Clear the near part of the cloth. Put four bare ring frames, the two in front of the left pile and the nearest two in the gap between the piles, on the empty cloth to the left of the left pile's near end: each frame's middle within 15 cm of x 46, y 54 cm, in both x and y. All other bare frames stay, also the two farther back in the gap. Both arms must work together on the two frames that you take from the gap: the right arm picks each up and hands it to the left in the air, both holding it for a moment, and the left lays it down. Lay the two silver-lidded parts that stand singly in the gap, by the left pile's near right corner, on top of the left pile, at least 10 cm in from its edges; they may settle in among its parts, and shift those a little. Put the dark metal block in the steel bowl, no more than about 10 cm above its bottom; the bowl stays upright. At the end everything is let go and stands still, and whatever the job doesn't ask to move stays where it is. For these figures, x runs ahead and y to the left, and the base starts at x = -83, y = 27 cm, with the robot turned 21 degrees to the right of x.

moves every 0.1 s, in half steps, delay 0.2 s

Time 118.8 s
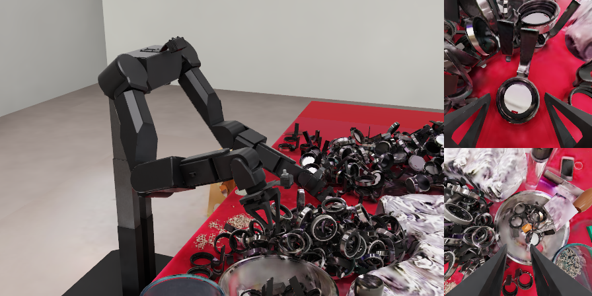C520 R533656528543587475448500414039e445642571 L601706676572562530538501407086e513651703

L496506500497500503460e505500507
L498502501498498501460e507498506
L500504504500500500460
L496488506
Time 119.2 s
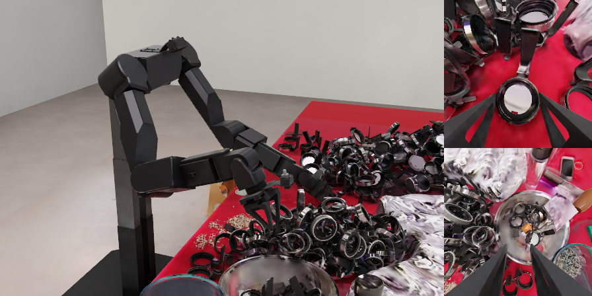C520 R534656528543587475448500414039e445642571 L601705675572563529537500407073e514651703

L500462504
L503440503
L508430503
L511412502499502492490
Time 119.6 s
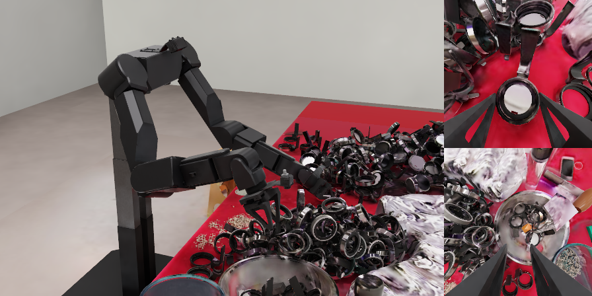C520 R534656528543587475448500414039e445642571 L600702674570566529538500408073e514651704

L510398498500502494490
L509390496499502492490e541476540
L509388496499504492490e549466537
L517376494500506489490
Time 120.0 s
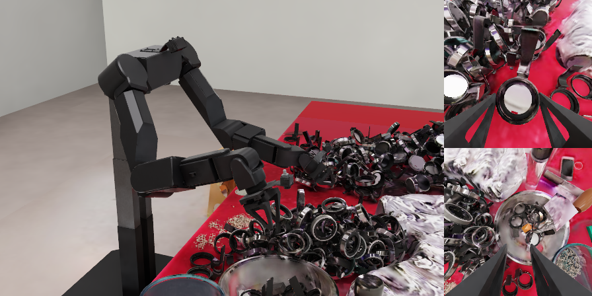C520 R534656528543587475448500414039e445642571 L599688675568566530539501408073e517651709

L516374492498504490490
L509422490500504494490
L509466495502504493490
Le496506501
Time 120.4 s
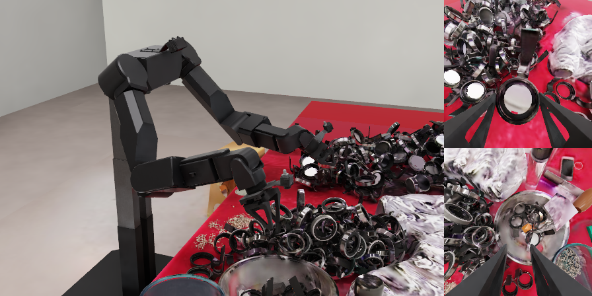C520 R534656528543587475448500414039e445642571 L600667675570565529539500408073e525644715

L496508501
L494512500
L496510500
L496506495
